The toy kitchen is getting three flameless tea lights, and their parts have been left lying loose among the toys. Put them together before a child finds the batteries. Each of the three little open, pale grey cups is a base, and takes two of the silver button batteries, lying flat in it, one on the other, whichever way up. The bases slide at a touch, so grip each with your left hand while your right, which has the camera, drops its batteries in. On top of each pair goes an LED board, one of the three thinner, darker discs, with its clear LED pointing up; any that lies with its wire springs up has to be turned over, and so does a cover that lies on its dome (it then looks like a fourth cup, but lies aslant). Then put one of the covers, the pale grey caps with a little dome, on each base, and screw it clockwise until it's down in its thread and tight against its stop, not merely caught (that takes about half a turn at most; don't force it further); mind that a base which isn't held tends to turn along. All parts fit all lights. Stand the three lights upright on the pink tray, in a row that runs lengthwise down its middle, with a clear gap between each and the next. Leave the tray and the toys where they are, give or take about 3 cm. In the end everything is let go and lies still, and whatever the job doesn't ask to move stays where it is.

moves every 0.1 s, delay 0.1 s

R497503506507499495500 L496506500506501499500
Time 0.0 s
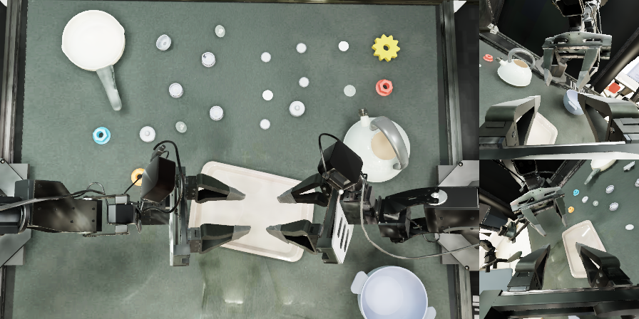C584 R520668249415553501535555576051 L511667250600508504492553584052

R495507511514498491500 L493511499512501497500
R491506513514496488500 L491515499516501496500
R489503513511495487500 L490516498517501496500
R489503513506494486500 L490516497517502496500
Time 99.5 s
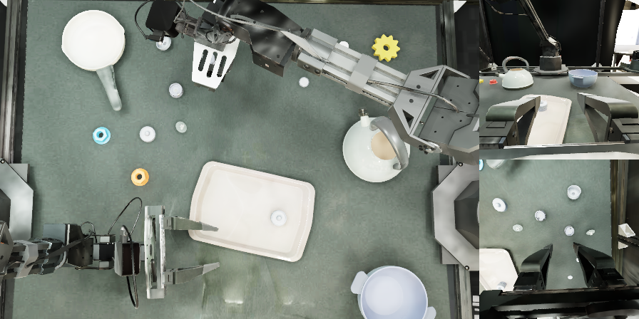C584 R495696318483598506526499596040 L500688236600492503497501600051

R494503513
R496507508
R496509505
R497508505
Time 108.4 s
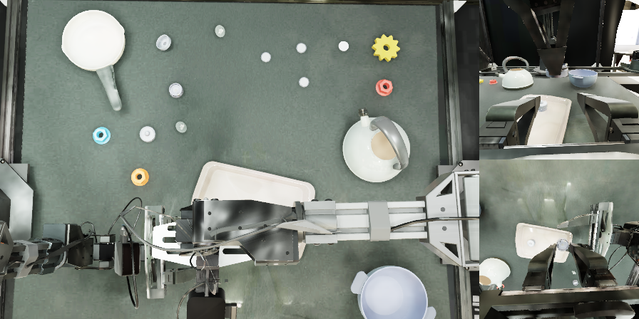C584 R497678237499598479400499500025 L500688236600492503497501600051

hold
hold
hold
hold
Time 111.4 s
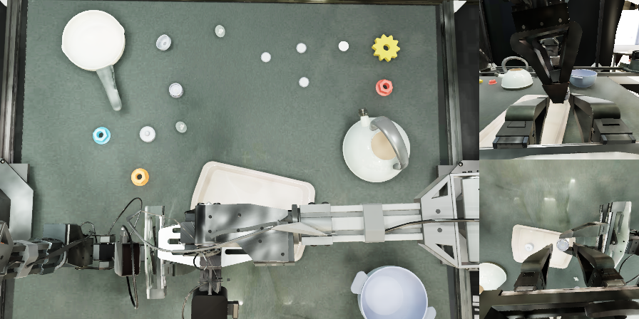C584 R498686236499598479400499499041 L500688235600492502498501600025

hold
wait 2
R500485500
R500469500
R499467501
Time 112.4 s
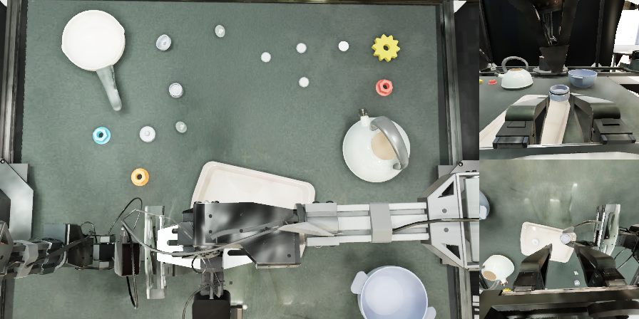C584 R500676237503598480400503497042 L500688235600492502498501600025

R513492535503502503500
R517502541503502502500
R519506542503502502500
R520508542503501501500
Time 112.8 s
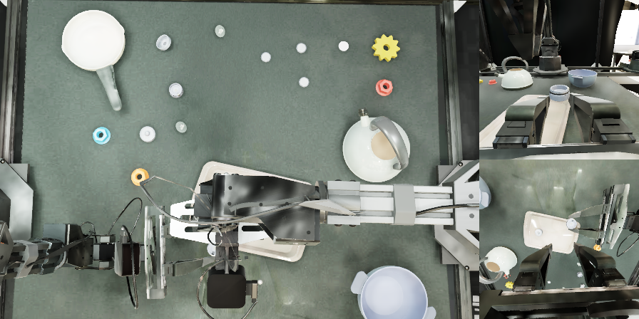C584 R505675247501598482400501498042 L500688235600492502498501600025

R520508541503501501500
R520509541503501501500
R520509541503501502500
R519509540504501501500
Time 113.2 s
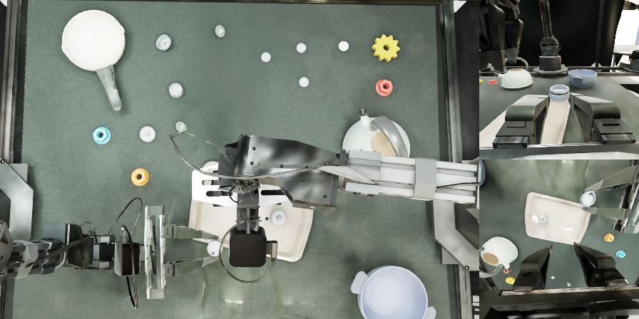C584 R512680259501599485400501498042 L500688235600492502498501600025

R520509540504501501500
R520510540503501501500
R521510541503501501500
R521511541503502501496
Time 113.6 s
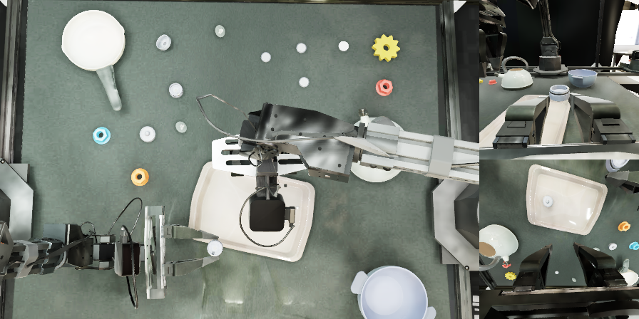C584 R518685272501599488400501498042 L500688235600492502498501600025

R521511540503502501500
R520511540504501501500
R521511540504501500500
R522512540504501500500
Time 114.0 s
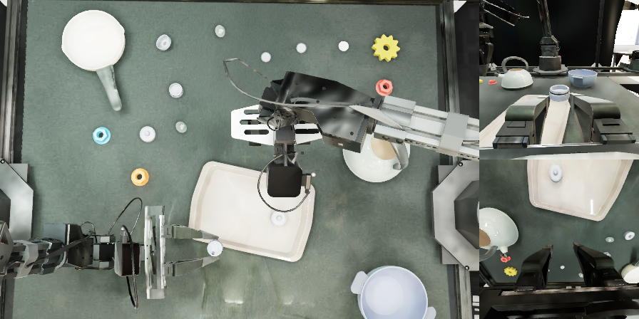C584 R524689283500600491400500498039 L500688235600492502498501600025

R522511540503501500500
R522511540503501500500
R522512539503501500500
R522513539504501500500
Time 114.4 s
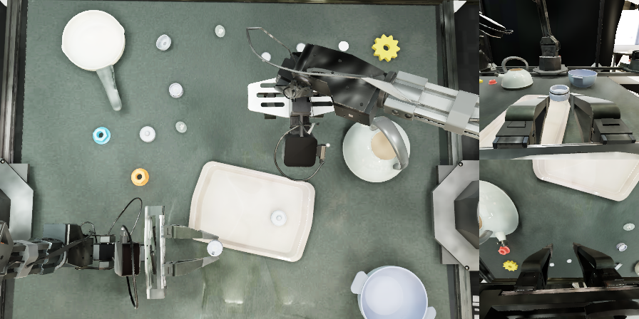C584 R531694297500600495400500498039 L500688235600492502498501600025

R521514538504501500500
R520514534503501499500
R518514528
R516513523
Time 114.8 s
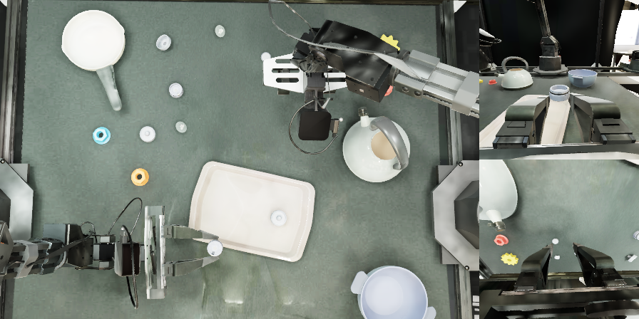C584 R537698308499600499400499498039 L500688235600492502498501600025

R512511516501501499500
R508512510
R507514506
R507515504
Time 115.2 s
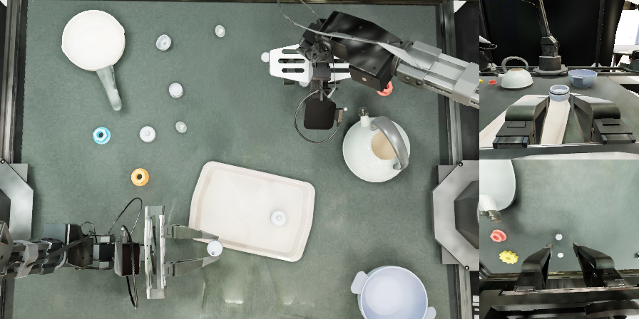C584 R539701313498600500400498499039 L500688235600492502498501600025

R507513505
R506512505
R506513504
R506512505
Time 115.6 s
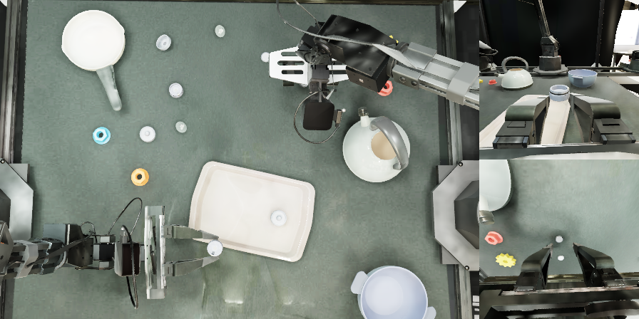C584 R539704313498600500400498499039 L500688235600492502498501600025

R506510505
R507507504
R507505504
R506504504
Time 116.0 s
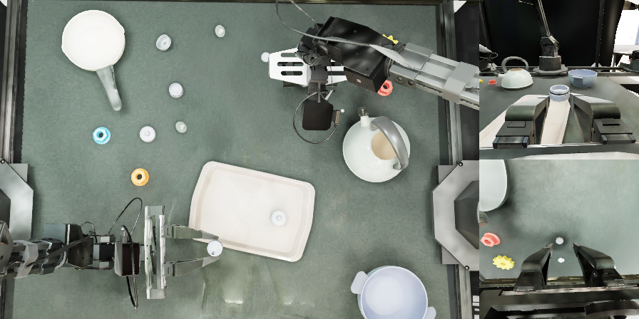C584 R539706313498600500400498499039 L500688235600492502498501600025

R506504503
R506504503
R504503502
R503502502
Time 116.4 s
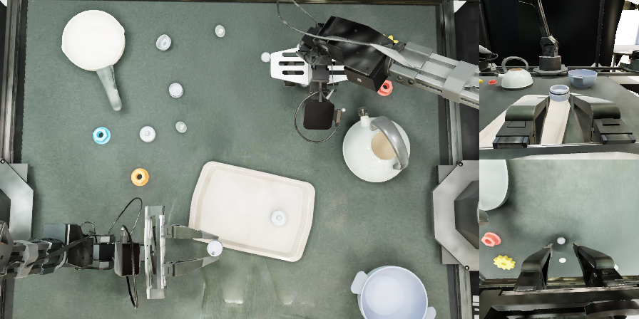C584 R540707314499600500400499499039 L500688235600492502498501600025

hold
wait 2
R500505500
R500510500
R500512500
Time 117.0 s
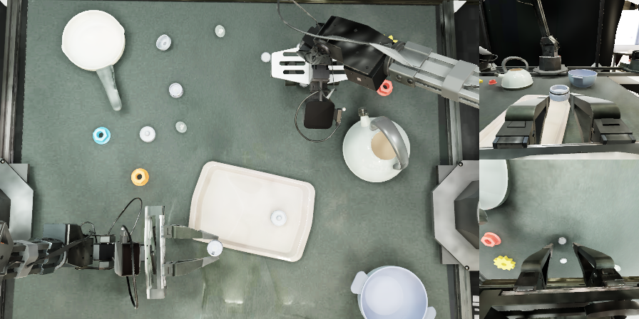C584 R541708314500600500400500499039 L500688235600492502498501600025

R500512500
R500507500
R501504500
R500502500500500500461
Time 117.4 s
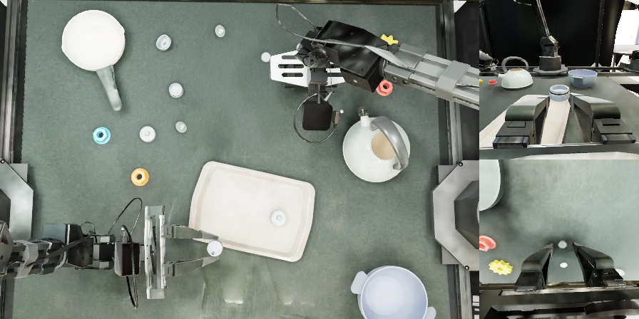C584 R541711314500600500400500499039 L500688235600492502498501600025

R501503500500500500461
R502502500500500499475
R502502500500500499483
R502502499500500499483
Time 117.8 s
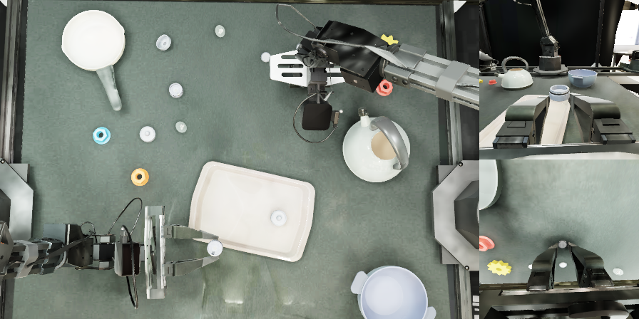C584 R540711314499600500400499499018 L500688235600492502498501600025

R502502500500500499483
R501484498
R500467496
R489456481
R476453469
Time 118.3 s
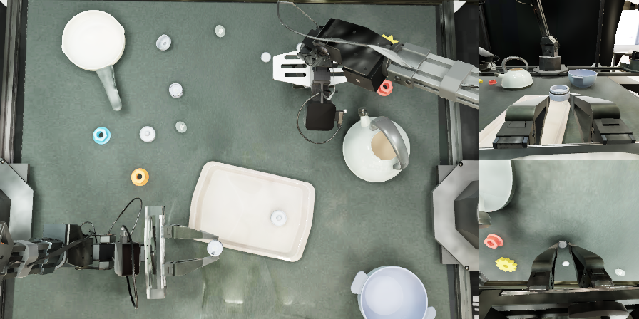C584 R542707313502600499400502499018 L500688235600492502498501600025

R470462460502499503490
R470470459501498503490
R473474463501499503490
R474475465
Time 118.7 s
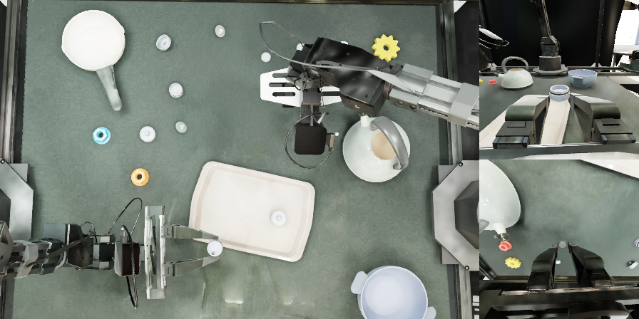C584 R535698301502600499400502499018 L500688235600492502498501600025

R473475464501499503490
R473476462501499503490
R474476462501500503490
R473475462501500503490
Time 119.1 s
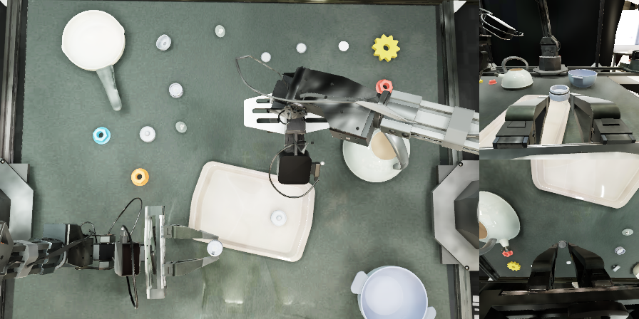C584 R528693289503600499400503499018 L500688235600492502498501600025

R473475463501499503490
R474476462501499503490
R475479461
R475481461
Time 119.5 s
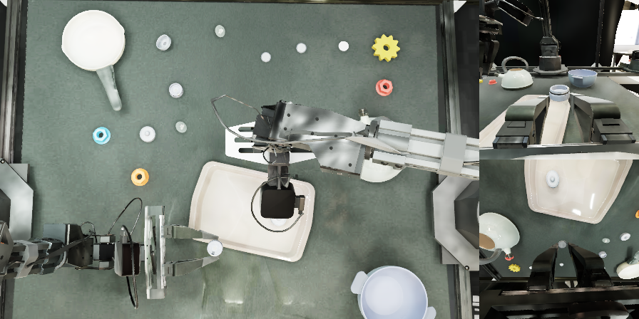C584 R521687277501600500400501499018 L500688235600492502498501600025

R475481461
R475481460
R476480460
R476480460
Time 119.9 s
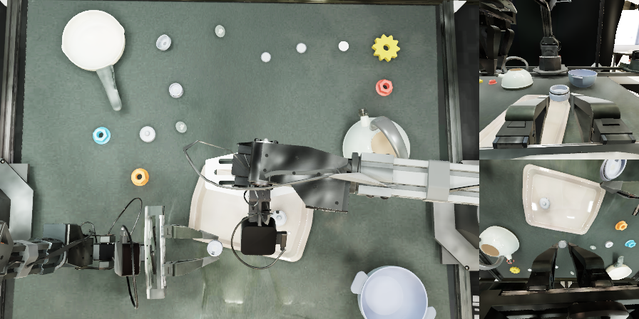C584 R514682264502600500400502499018 L500688235600492502498501600025

R476480460
R477480459
R477480459
R477479459
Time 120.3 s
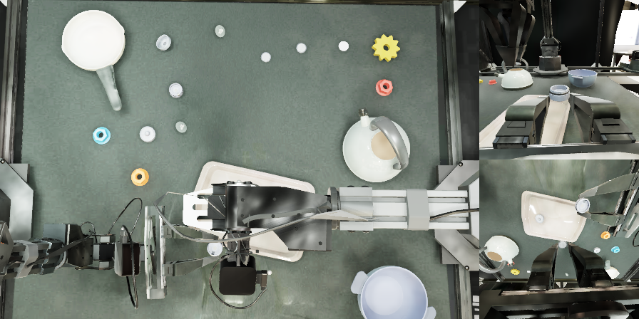C584 R507677252502600501400502499018 L500688235600492502498501600025

R478479460
R484483471
R487493476
R487500478
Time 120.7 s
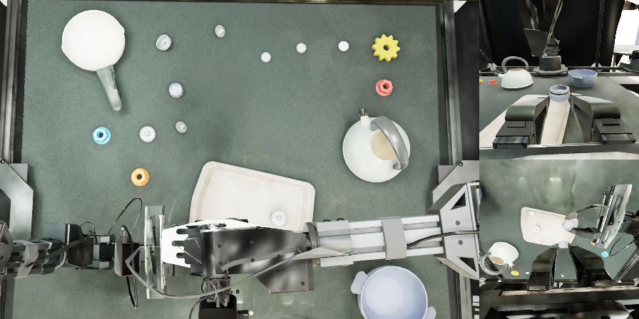C584 R501674242502600501400502499018 L500688235600492502498501600025

R488503478
R491499482
R494500487499500503490
R495501492499500503490
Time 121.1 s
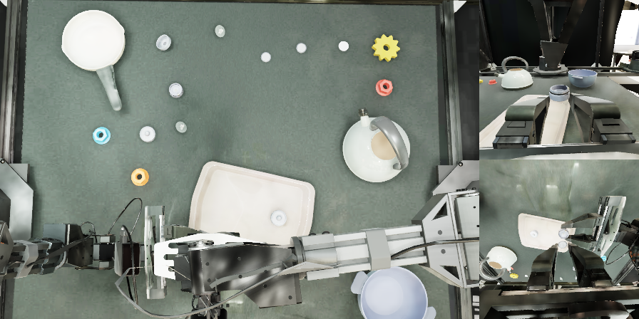C584 R499677237502600501400502499018 L500688235600492502498501600025

R497504494
R499505494
R499504494
R499504494
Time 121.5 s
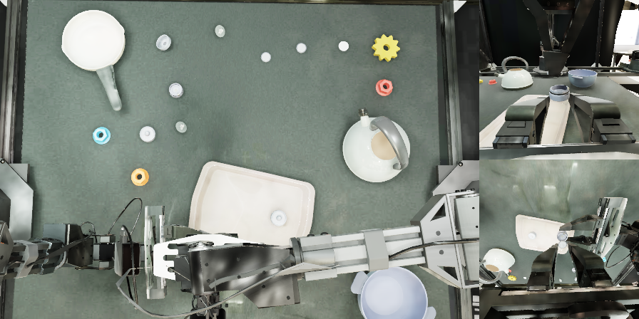C584 R498679237501600501400501499018 L500688235600492502498501600025

R499504494
R499503494
R499500494
R499498494
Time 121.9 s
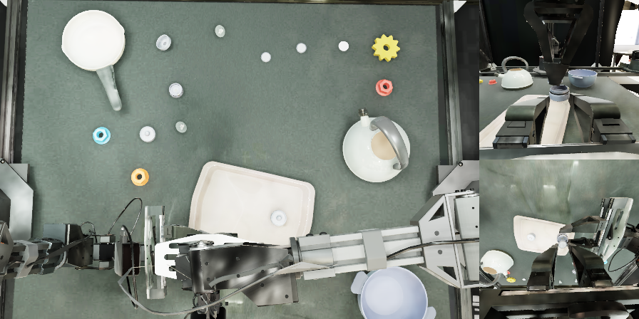C584 R498682237501600501400501499018 L500688235600492502498501600025

R499496494
R499496494
R499496494
R499496494
R499496496
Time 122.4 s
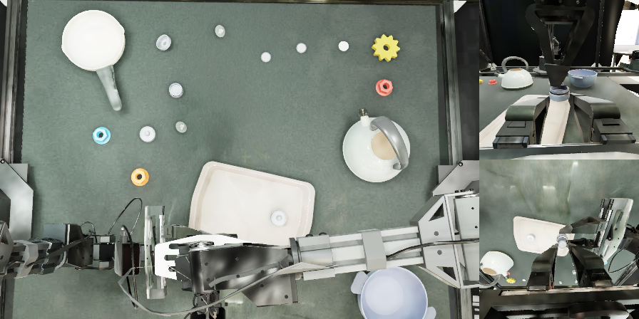C584 R498682237501600501400501499018 L500688235600492502498501600025

R500496498
R499497500
R500497500
R499497500
R500497500
R499497500
R500497500
R500497500
R500498500
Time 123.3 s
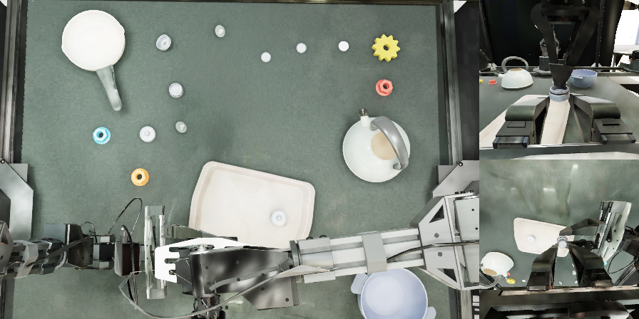C584 R498682236501600500400501499018 L500688235600492502498501600025

hold
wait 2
R499499500500500500514
R500500500500500500509
R500501500500500500507
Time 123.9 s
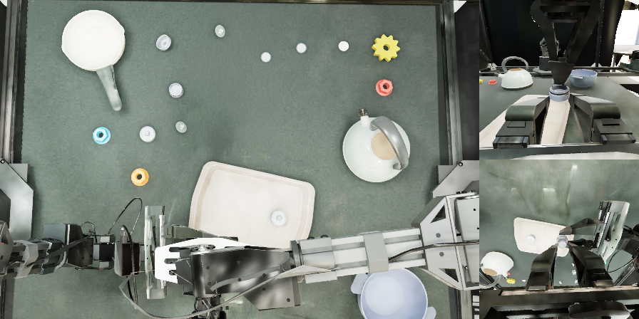C584 R498682236500600500400500499023 L500688235600492502498501600025

hold
hold
hold
R502485506
R503469512
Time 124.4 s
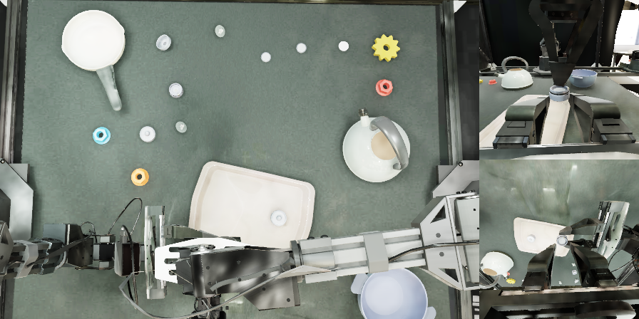C584 R498681236500600500400500499026 L500688235600492502498501600025

R506476525
R507492538
R510507546
R508510536
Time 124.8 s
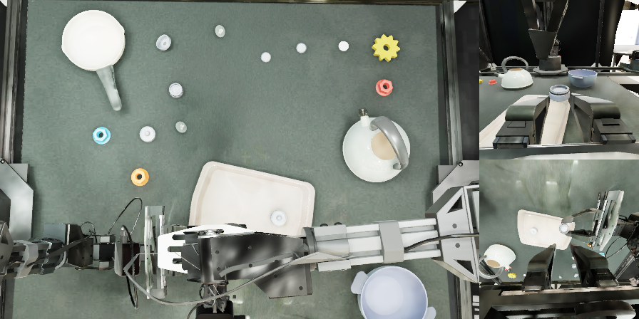C584 R500675242499600500400499498026 L500688235600492502498501600025

R509511533
R511513535
R512514540
R509512534
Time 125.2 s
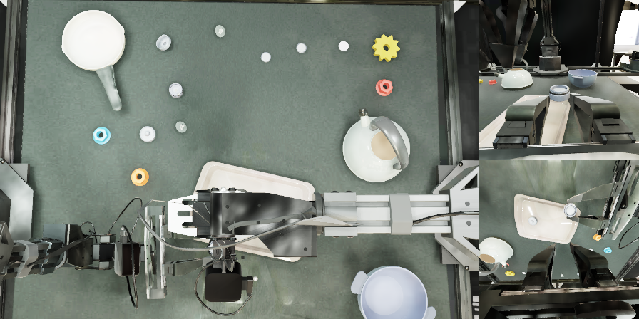C584 R503678253499600500400499498026 L500688235600492502498501600025

R509511534
R511514535
R512515541
R510512533
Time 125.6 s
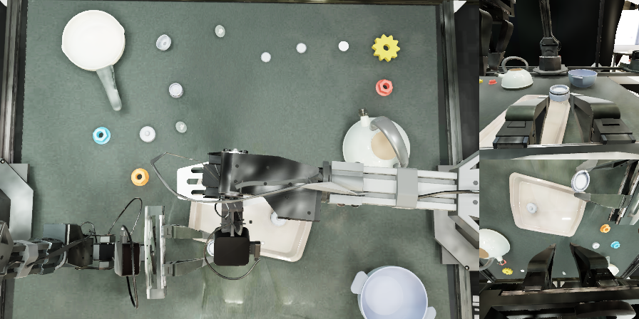C584 R505681264499600500400499498026 L500688235600492502498501600025

R511513534
R512514535
R514516540
R512512533
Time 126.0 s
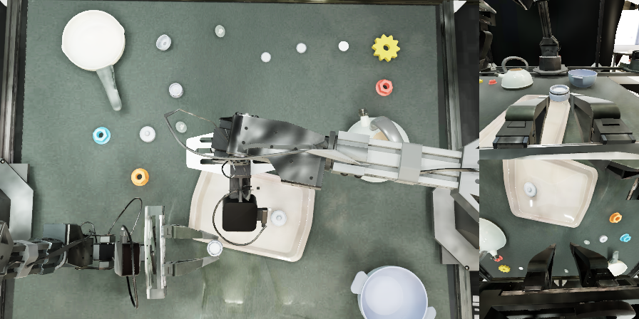C584 R508684276499600500400499498026 L500688235600492502498501600025

R511512533500501499505
R512514534500500499505
R514516540
R512514532
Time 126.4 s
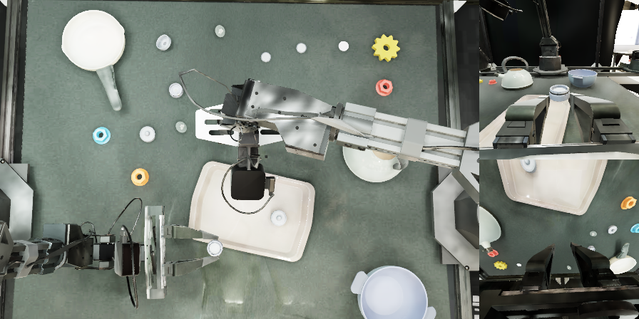C584 R511687287498600501400498498030 L500688235600492502498501600025

R512516533
R513520534499500497500
R515524539499500496500
R513520532499501497500
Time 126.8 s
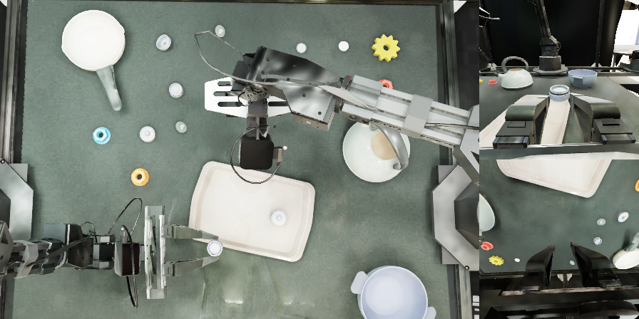C584 R514689298498600501400498498030 L500688235600492502498501600025

R512518532
R511519535
R512521540
R510518533
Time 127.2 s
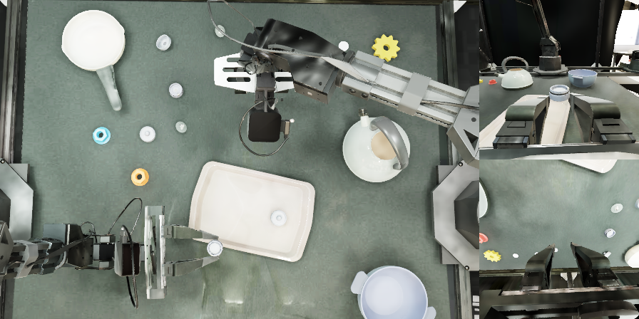C584 R517693307498600501400498498030 L500688235600492502498501600025

R510517532
R509518530499499498505
R509518530
R510517529
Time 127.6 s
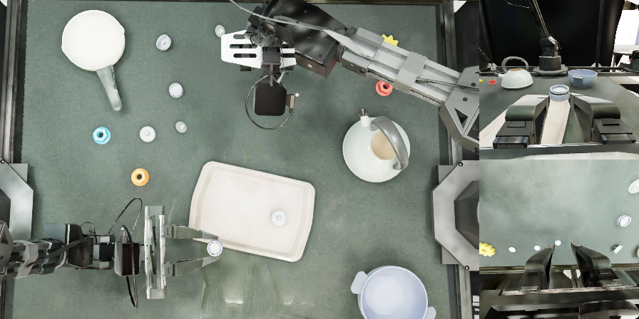C584 R520697319499600501400499498033 L500688235600492502498501600025

R508514520
R506516512
R504519507
R504520505
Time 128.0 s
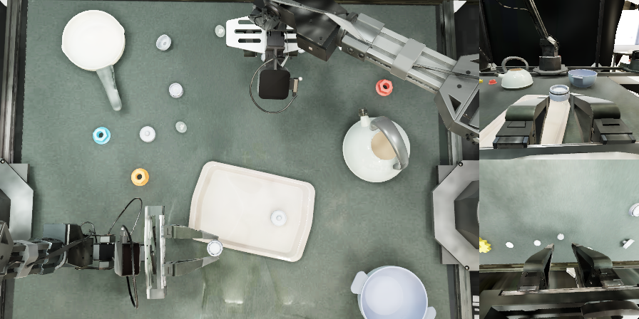C584 R521699325499600501400499499035 L500688235600492502498501600025

R505519506
R506518506
R507519505
R507520504
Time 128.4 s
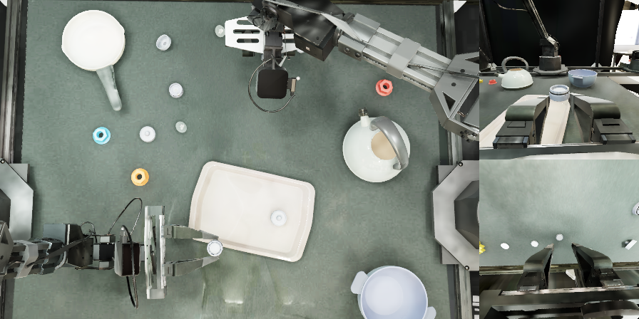C584 R521702326498600501400498499035 L500688235600492502498501600025

R507519503
R508517502498500497500
R508514501498500497500
R508513501498500497500
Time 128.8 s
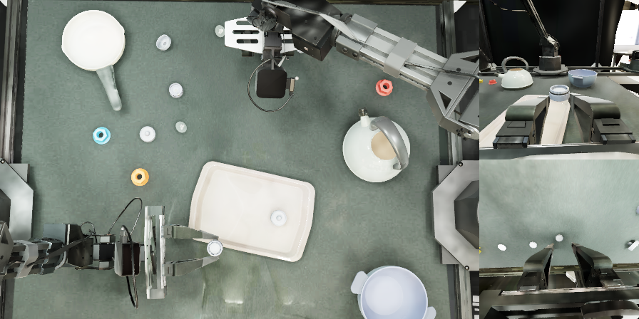C584 R520704326498600501400498499035 L500688235600492502498501600025

R508512501
R508512501
R508512501
R506509501
R503505500
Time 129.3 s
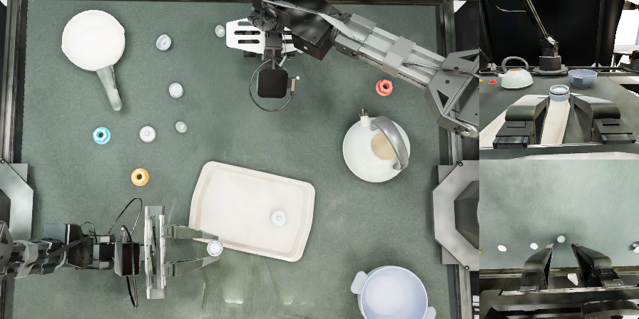C584 R522706327499600500400499499035 L500688235600492502498501600025

R502503500
R501502500
hold
hold
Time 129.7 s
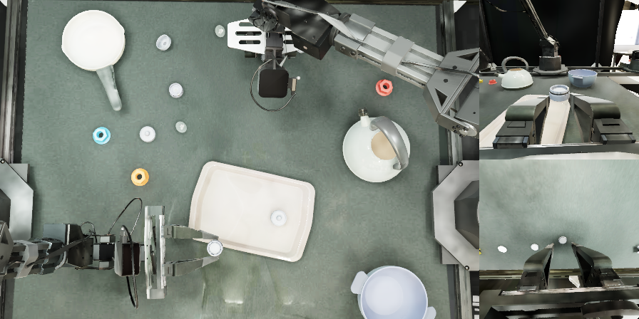C584 R522707327500600500400500499035 L500688235600492502498501600025

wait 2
R500503500
R499505500
R500507501
R499508501
R499509500
R499507500
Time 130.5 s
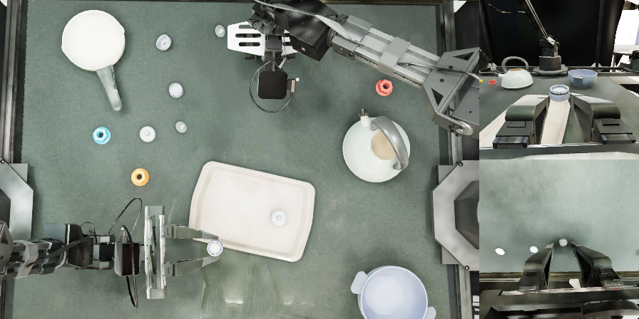C584 R522710327501600499400501499035 L500688235600492502498501600025

R499503500
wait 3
R500502500
R499503500
R500503501501500500465
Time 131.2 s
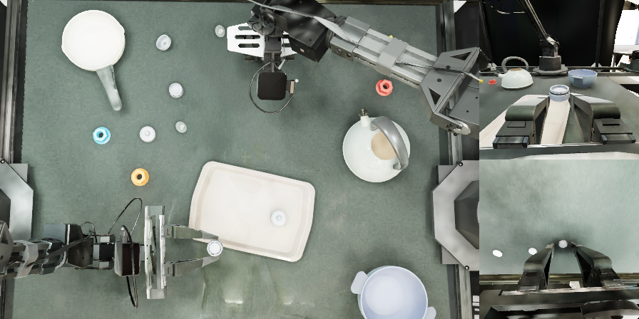C584 R522711327500600500400500499035 L500688235600492502498501600025

R500503500500501500465
R502503499500501500478
R501503498500500500482
R501503499500500499482
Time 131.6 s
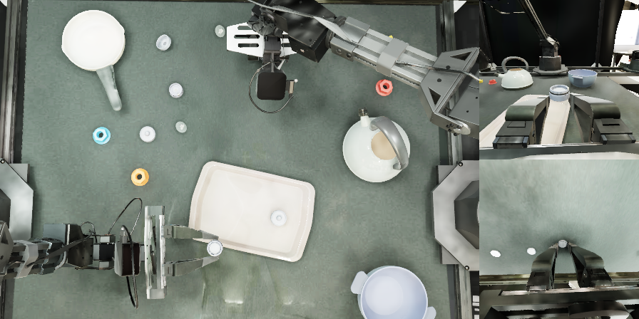C584 R522711327499600500400499499018 L500688235600492502498501600025

R501502499500500499482
R501484496
R500465494
R495460483
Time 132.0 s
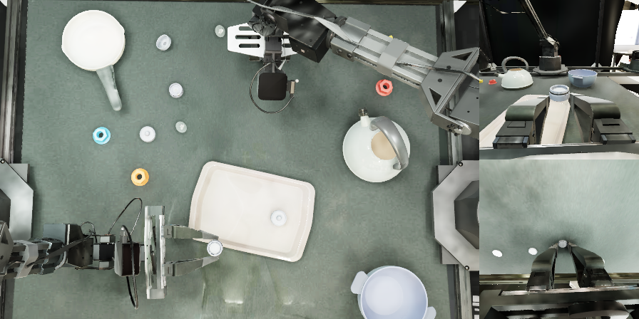C584 R522711327500600500400500498018 L500688235600492502498501600025

R487458474
R483464465502500503490
R487475472
R489479471
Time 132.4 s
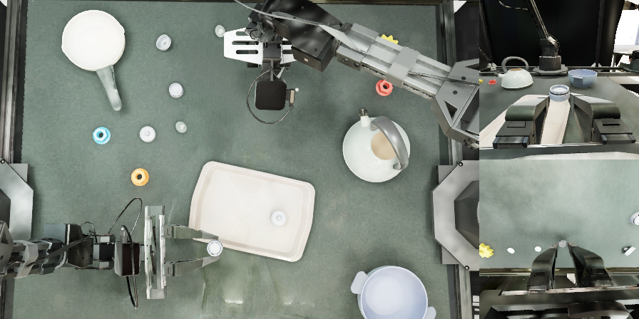C584 R520700319501600500400501499018 L500688235600492502498501600025

R490480468
R488478461
R489482468
R489482467
